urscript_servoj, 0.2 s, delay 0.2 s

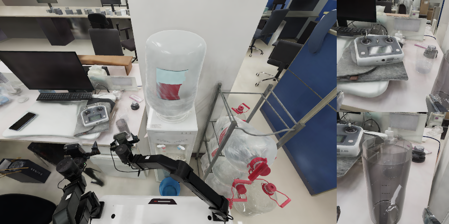R joints 67 141 98 33 44 6, 368 228 111, 92 36 -15, 37 -93 2, 87. L joints 36 47 5 39 28 1, 279 399 168, 99 14 -10, 14 -99 1, 87. Camera -105 -57 834, 69 1 -73, 2 -100 0
servoj([1.1655, 2.4652, 1.7023, 0.5779, 0.7691, 0.0985]) # right
rq_move(1) # right
servoj([0.6214, 0.8126, 0.0943, 0.6782, 0.4877, 0.0178]) # left
rq_move(2) # left

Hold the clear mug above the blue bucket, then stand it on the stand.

servoj([1.1822, 2.4263, 1.6512, 0.5805, 0.7931, 0.1175]) # right
rq_move(0) # right
rq_move(0) # left
